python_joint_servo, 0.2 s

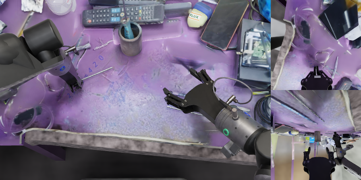R joints 81 69 -127 -127 -108 4 27, 393 -104 134, 69 52 -50, -60 80 0, 69. L joints -83 34 116 -80 118 -46 23, 443 149 9, 7 -15 -99, 91 40 0, 3. Camera 151 9 851, 30 -1 -95, -1 -100 1
right.servo_j([1.416, 1.210, -2.209, -2.210, -1.879, 0.074, 0.470])
right.gripper.move(0.069)
left.servo_j([-1.451, 0.590, 2.032, -1.388, 2.063, -0.803, 0.407])
left.gripper.move(0.003)

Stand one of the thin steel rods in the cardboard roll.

right.gripper.move(0.070)
left.servo_j([-1.476, 0.617, 2.011, -1.429, 2.040, -0.835, 0.390])
left.gripper.move(0.000)
